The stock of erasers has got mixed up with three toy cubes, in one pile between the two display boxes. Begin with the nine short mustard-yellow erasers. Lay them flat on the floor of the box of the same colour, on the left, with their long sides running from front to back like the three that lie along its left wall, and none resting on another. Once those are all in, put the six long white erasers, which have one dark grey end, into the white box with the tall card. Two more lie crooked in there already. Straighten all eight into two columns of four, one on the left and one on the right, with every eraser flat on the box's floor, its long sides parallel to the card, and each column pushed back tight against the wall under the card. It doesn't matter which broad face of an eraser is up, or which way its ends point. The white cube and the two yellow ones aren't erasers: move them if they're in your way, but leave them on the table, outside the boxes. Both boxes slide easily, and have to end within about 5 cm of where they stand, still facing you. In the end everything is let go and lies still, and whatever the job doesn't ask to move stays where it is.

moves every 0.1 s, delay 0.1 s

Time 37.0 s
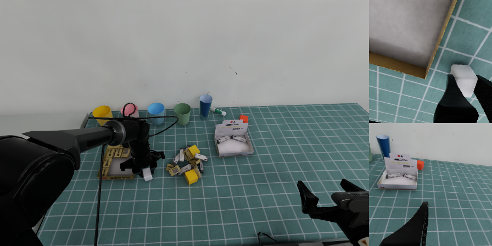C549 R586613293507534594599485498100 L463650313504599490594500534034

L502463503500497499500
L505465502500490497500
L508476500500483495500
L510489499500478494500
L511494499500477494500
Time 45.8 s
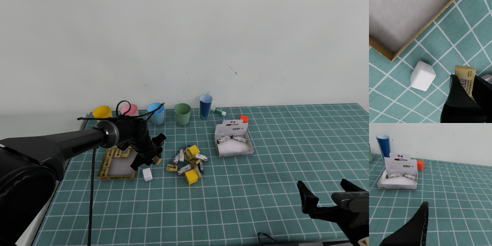C549 R586613293507534594599485498100 L471644324516597517568477570022

L482500506501521512500
L482501506501522512500
L483501506501522512500
L483501506501521512500
L483500506502521512500
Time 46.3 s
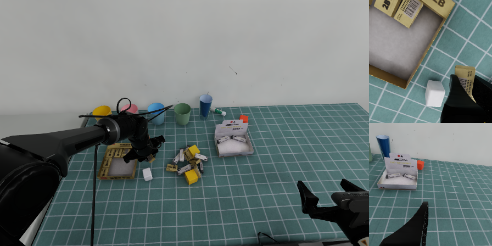C549 R586613293507534594599485498100 L465644326506598516588487546022

L482500506502521512500
L482500507502521512500
L482501506501521513500
L483501506501521513500
L477502508501517510500
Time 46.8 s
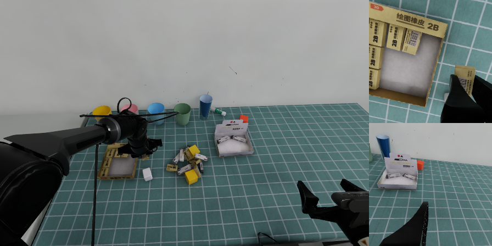C549 R586613293507534594599485498100 L458644329496598518598500519022

L474503510500512508500
L474504511500508505500
L478504509500506504500
L483502509501505503500
L486501508501505503500
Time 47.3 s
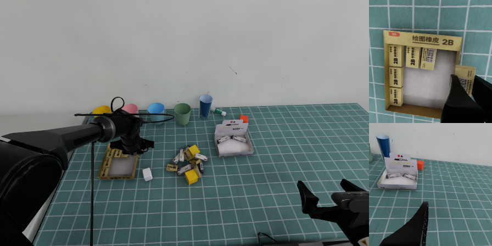C549 R586613293507534594599485498100 L450645331492598519599507508022

L488501508501504502500
L489501507501504502500
L490500507501503502500
L491500507
L491500507
